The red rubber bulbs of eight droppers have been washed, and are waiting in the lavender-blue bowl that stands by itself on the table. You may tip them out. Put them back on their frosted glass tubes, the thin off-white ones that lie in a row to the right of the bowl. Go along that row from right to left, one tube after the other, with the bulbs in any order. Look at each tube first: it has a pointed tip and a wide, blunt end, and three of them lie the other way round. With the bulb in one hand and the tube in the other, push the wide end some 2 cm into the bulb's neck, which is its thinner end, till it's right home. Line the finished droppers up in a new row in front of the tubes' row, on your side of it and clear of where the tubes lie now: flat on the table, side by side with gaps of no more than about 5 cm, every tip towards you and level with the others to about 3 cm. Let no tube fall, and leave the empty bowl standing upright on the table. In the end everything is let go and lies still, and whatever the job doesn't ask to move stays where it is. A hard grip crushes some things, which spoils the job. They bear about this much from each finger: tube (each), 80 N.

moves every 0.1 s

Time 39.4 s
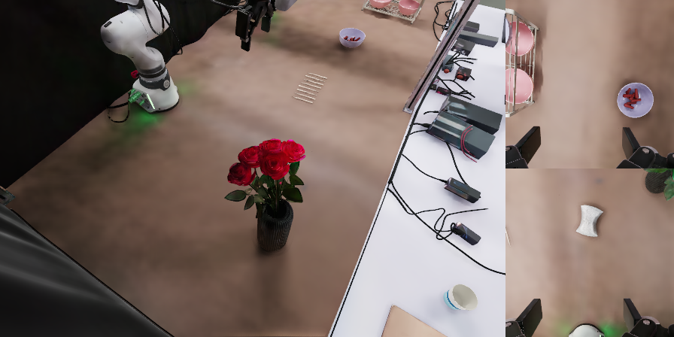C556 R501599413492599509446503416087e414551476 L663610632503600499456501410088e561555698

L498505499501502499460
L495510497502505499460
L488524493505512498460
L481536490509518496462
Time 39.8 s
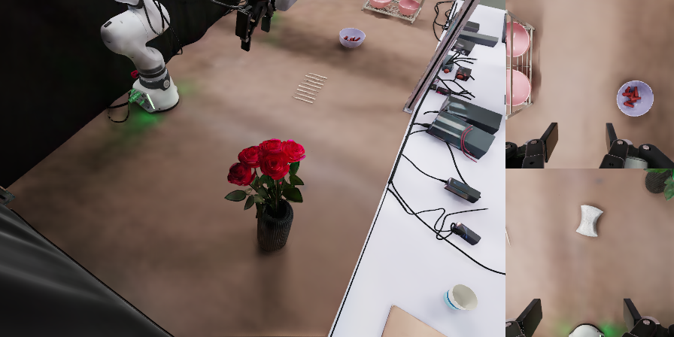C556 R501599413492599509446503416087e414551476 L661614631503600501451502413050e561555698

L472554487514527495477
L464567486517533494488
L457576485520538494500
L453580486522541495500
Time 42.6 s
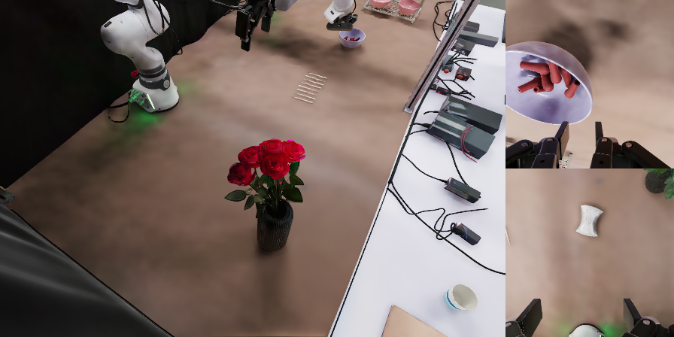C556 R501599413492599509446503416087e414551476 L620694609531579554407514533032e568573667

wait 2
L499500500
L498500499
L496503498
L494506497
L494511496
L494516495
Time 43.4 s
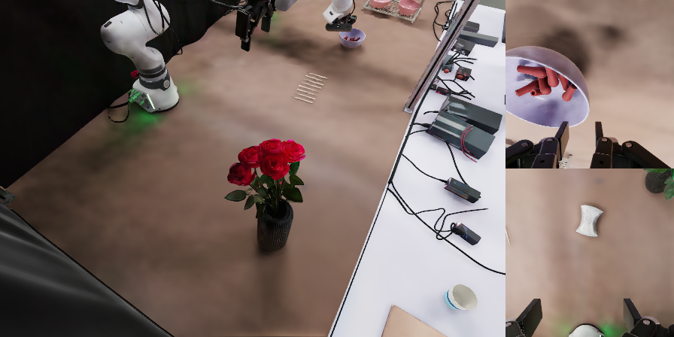C556 R501599413492599509446503416087e414551476 L619696608531579554407513534032e568574666

L497521495
L500524495
L502524495498498498500
L503522495498498498500
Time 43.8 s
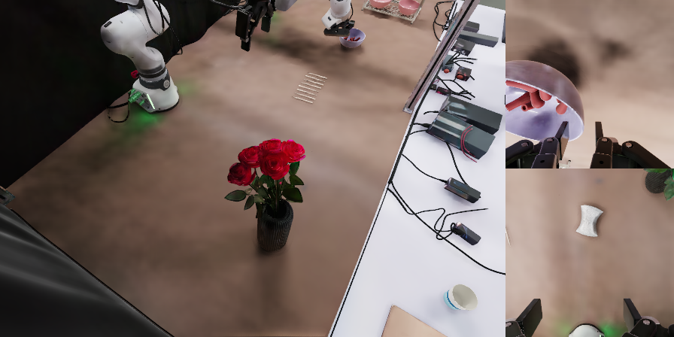C556 R501599413492599509446503416087e414551476 L618702608530578554407512534032e569577664

L504517495498498498500
L504512496498498498500
L504507496498498498500
L503504497497498498500
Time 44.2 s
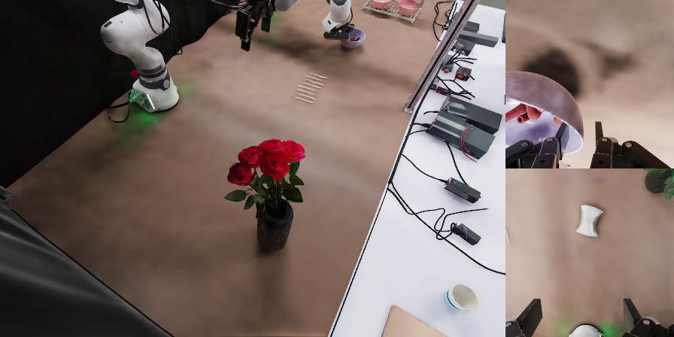C556 R501599413492599509446503416087e414551476 L619705607530578555407512534032e571579662

L503502498497498497500
L502502498498498497500
L502502499498498498500
L501502499
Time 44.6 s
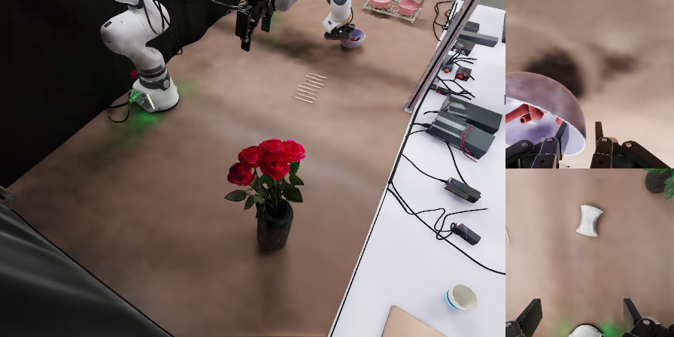C556 R501599413492599509446503416087e414551476 L619705607530579554407513533032e571579662

L500501500499499499468
L499501500499500499468
L498500501500500500471
L498500501500500500486
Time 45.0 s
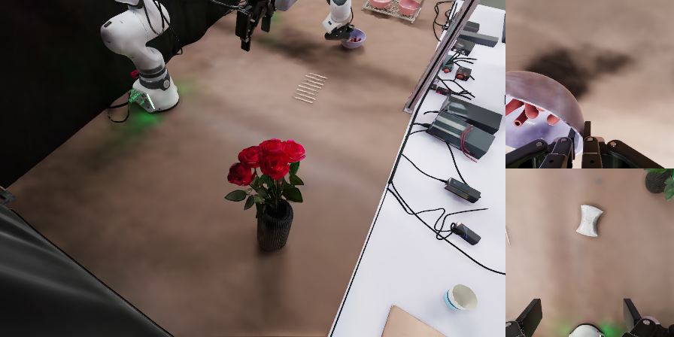C556 R501599413492599509446503416087e414551476 L620705606531579553407515533009e570580662

L499500502500500500491
L499500502500500500491
L499500502500500500491
L499500502
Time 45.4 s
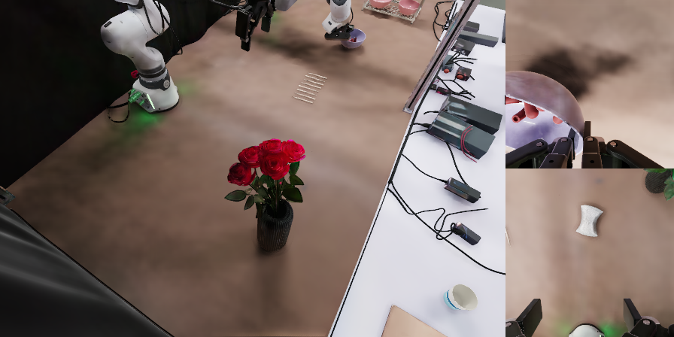C556 R501599413492599509446503416087e414551476 L620705606531579553407515532009e570579662

L499500502
L499500502
L499500502
L498492502499500501491
L498485502497500502491
L491471495493500505491
L485458489489500507491
L470449478484500511491
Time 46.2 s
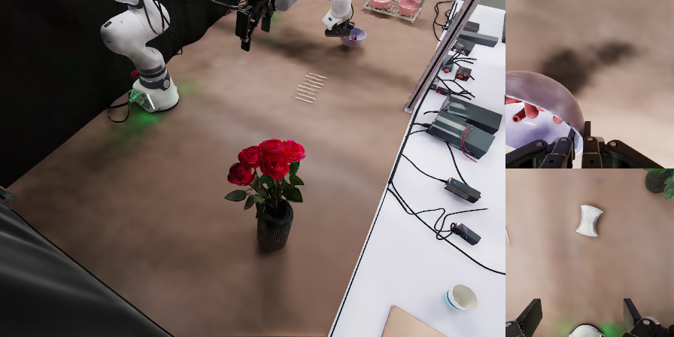C556 R501599413492599509446503416087e414551476 L618701603530583548406515531009e568575665

L457445470480500515491
L441455458475501517491
L430467451473501519491
L422479445471502519491
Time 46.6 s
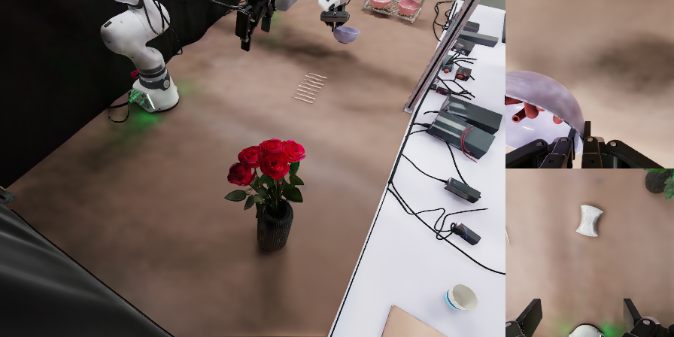C556 R501599413492599509446503416087e414551476 L601689589516596524404509528009e563566673

L418486442471502520491
L418489440471502520491
L420488440471501520491
L423487441471501519491
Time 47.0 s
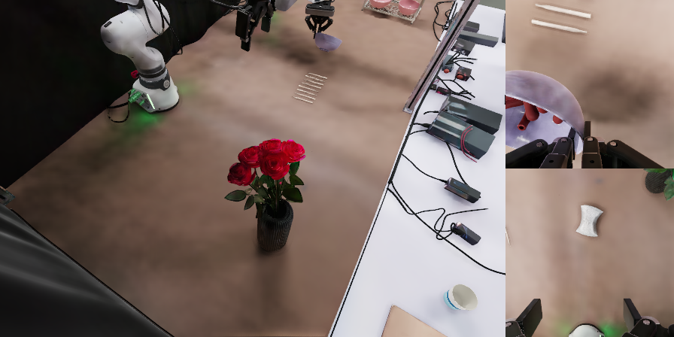C556 R501599413492599509446503416087e414551476 L575688570498600494404499527009e560563676

L426486441470501519491
L427487441471501518491
L428489440471501518491
L434495441474501517491
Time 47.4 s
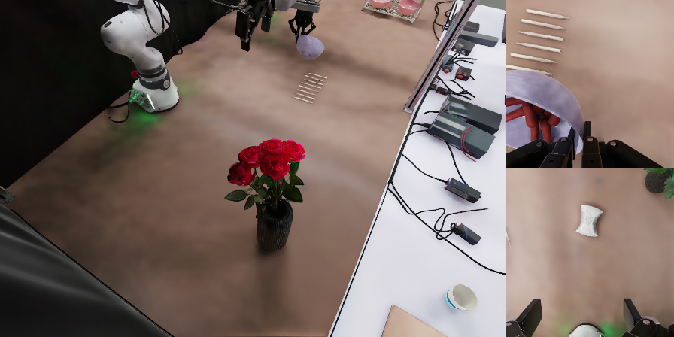C556 R501599413492599509446503416087e414551476 L551686554482592465405493529009e561565674

L439500443477501516491
L453504449481501514491
L463505454485500512491
L477503462490500509491
